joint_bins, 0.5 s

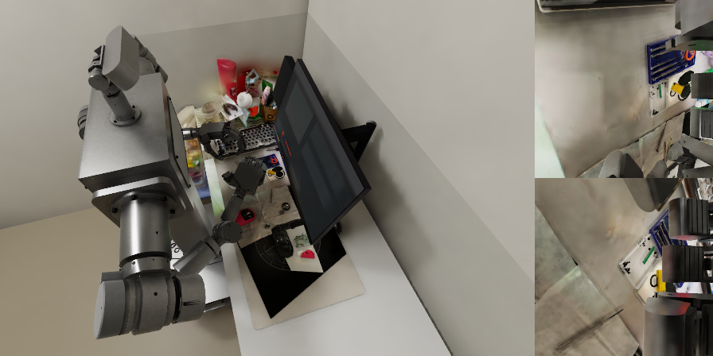R joints -125 119 -133 96 85 -24 49, 285 89 86, 10 41 -90, -91 -32 -25, 5, tips -62 -83 121, -60 -94 119, -34 -105 112, -6 -90 64. L joints -20 -103 -87 122 -143 -49 -41, 228 191 127, 7 -60 -80, 99 15 -3, 55, tips -58 79 132, -67 140 126, -44 165 129, -11 105 32. Camera 181 -537 973, 16 55 -82, 96 -28 0

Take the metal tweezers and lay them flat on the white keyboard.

123 132 127 131 138 134 120 9 128 128 128 128 128 128 128 128 128 128 128 128 116 123 130 121 127 129 125 97 128 130 126 130 124 127 130 124 127 128 128 128
